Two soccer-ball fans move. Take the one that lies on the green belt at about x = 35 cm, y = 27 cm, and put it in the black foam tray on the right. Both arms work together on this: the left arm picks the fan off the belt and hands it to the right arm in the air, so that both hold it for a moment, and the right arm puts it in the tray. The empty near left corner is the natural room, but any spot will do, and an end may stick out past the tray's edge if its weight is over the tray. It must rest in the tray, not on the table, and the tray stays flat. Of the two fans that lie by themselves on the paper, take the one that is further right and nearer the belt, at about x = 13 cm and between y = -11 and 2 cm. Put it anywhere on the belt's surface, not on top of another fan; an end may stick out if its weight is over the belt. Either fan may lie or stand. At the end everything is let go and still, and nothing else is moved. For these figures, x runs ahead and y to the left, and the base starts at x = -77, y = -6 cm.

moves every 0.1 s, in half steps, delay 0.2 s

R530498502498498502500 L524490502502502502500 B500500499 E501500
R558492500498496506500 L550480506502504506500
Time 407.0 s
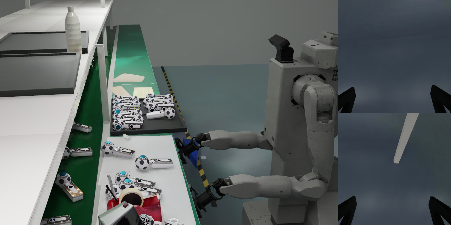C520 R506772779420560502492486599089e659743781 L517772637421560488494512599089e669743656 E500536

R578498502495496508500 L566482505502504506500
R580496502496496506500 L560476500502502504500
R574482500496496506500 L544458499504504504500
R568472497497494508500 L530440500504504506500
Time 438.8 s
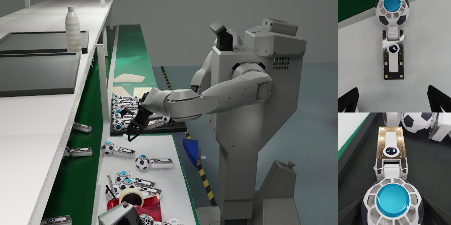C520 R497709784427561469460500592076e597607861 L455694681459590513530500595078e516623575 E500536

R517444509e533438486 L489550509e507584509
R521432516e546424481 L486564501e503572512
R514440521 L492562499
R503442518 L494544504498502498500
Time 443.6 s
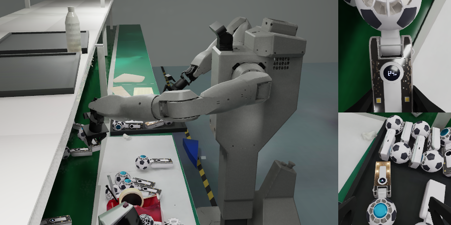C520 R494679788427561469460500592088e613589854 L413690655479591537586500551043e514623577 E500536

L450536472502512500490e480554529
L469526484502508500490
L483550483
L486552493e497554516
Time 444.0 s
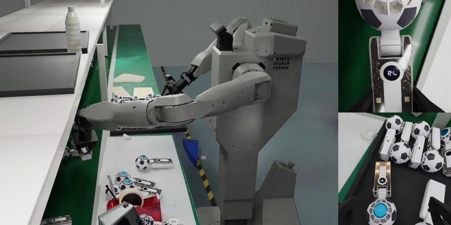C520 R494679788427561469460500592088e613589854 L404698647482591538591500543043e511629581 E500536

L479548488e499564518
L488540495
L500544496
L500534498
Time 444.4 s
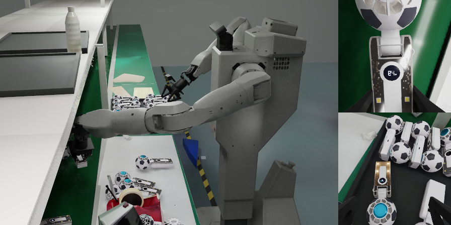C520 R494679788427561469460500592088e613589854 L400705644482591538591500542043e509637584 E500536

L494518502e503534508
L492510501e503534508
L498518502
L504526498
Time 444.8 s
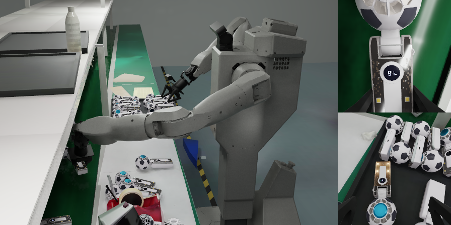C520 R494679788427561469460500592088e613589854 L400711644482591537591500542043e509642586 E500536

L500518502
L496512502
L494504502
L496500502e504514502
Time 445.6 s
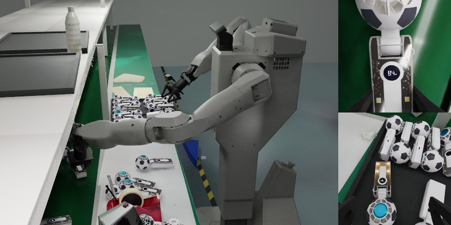C520 R494679788427561469460500592088e613589854 L399716643483591538591500542043e510647588 E500536

hold
hold
L498498500502500500528
L500500500500500500528
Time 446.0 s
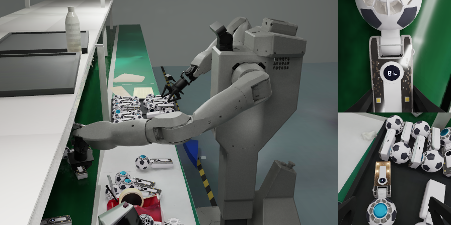C520 R494679788427561469460500592088e613589854 L400717643483591538591499542043e510647588 E500536

L500502500500500500524
L500504500500500500506
L502504498
L502504500
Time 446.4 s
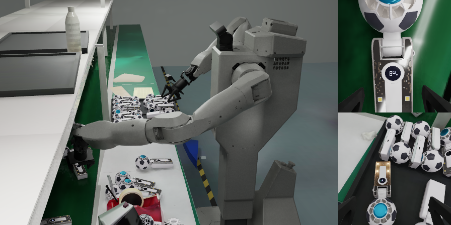C520 R494679788427561469460500592088e613589854 L399716643483591538591499542068e510647588 E500536

hold
L505468484
L512434471
L513410465
L506400448
L508406448
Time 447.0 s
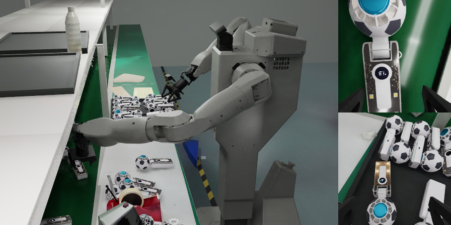C520 R494679789427561469461500592088e613589854 L402710644485591539592498539069e511645585 E500536

L513414455
L506448472
L501482488
L502502496
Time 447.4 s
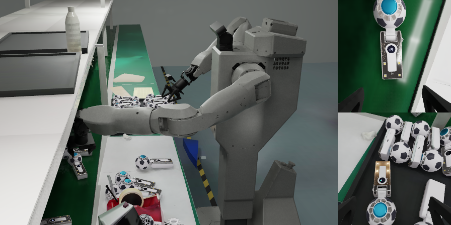C520 R494679789427561469461500592088e613589854 L404692635484590539591499541069e514636578 E500536

L504510498
L502504500
hold
hold
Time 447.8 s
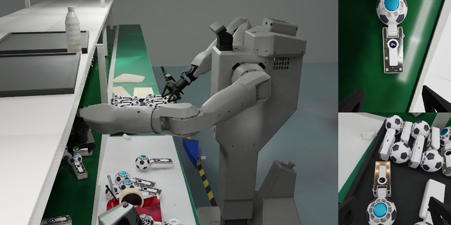C520 R494679789427561469461500592088e613589854 L404692633483591539591499541069e515635577 E500536

hold
hold
hold
hold
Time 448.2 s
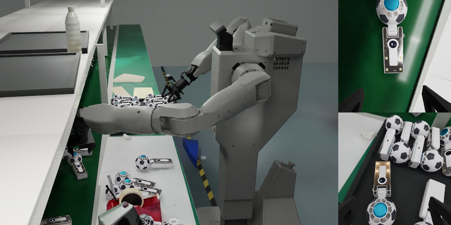C520 R494679789427561469461500592088e613589854 L404692633483591539591499541069e515635577 E500536

hold
hold
hold
hold
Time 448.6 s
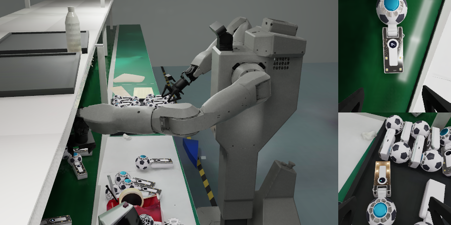C520 R494679789427561469461500592088e613589854 L404692633483591539591499541069e515635577 E500536

hold
hold
hold
hold
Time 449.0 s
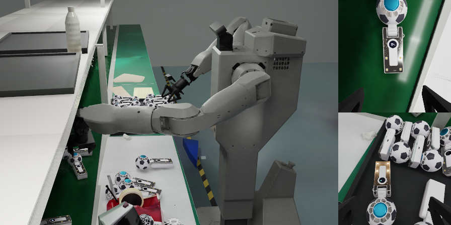C520 R494679789427561469461500592088e613589854 L404692633483591539591499541069e515635577 E500536

done
